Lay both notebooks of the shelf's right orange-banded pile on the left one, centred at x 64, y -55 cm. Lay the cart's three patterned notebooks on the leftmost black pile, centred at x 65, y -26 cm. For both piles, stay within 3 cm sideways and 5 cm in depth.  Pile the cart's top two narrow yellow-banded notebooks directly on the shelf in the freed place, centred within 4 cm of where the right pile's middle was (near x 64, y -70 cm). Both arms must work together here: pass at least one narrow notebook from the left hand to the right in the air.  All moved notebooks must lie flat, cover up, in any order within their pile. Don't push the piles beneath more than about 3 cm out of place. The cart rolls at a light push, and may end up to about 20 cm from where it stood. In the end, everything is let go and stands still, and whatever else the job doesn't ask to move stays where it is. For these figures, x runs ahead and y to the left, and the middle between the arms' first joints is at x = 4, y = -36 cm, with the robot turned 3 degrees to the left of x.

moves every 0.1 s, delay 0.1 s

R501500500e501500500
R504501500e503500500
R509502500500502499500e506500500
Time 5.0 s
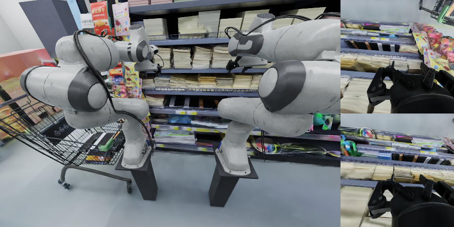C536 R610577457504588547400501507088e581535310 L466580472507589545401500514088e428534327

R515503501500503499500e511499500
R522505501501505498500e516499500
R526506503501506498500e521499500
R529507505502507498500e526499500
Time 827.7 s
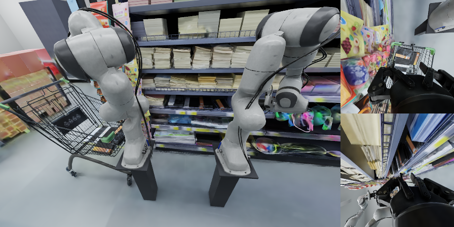C536 R627634449436535569523594474035e608510378 L385596460503600505481505402084e445515355

L452490512503503502500
L450492513503503502500
L448493513504503502500
L442495514505503502500
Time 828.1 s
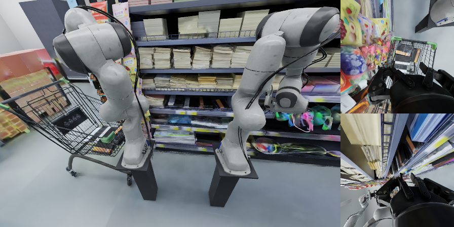C536 R627634449436535569523594474035e608510378 L375597461503600505481505402084e441512361

L438497513505503502500
L438499513506503502500
L438501514506503501500
L453498513505502501500
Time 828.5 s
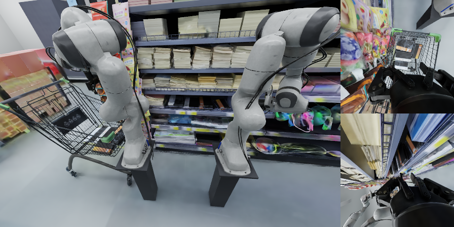C536 R627634449436535569523594474035e608510378 L360600463503600507480507402084e436510369

L454499514506502501500
L452499516507502501500
L447501516509502501500
L455499514508502501500
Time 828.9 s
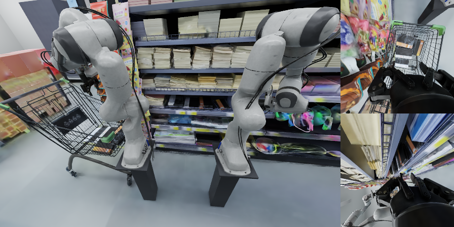C536 R627634449436535569523594474035e608510378 L350603464504600509480509402084e431509377

L453501514507502501500
L451502515508502501500
L446504516509502501500
L455501514507502502500
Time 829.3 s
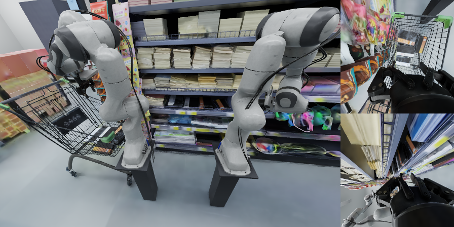C536 R627634449436535569523594474035e608510378 L338607466505599513480514403084e426509386

L453503513507502502500
L451504515508502502500
L445506515509502502500
L452503512507502502500
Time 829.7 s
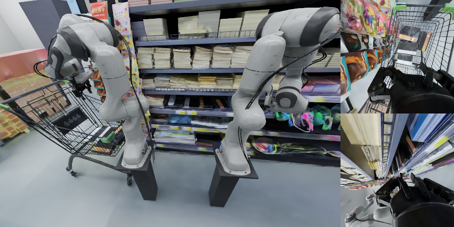C536 R627634449436535569523594474035e608510378 L330611468507598517481518404084e421510394

L450505511507502503500
L448506513508502503500
L446507513509502503500
L451505510507502503500
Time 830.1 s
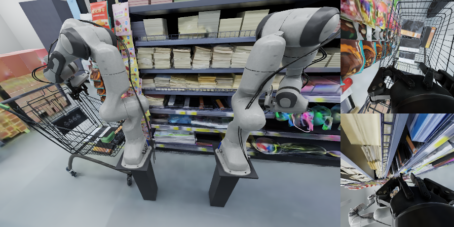C536 R627634449436535569523594474035e608510378 L321616471508597521481522404084e416512403

L454504509507502503500
L459501510506502503500
L463498510507502503500
L467496509506502503500
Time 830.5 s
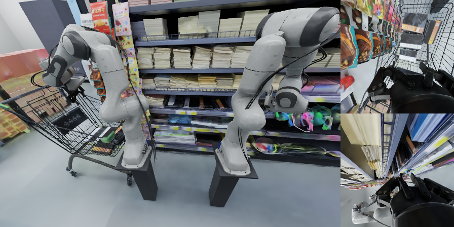C536 R627634449436535569523594474035e608510378 L312621472508597524481525405084e411516411

L471495509506502502500
L474493508506502502500
L477492508506502502500
L479491508506502501500
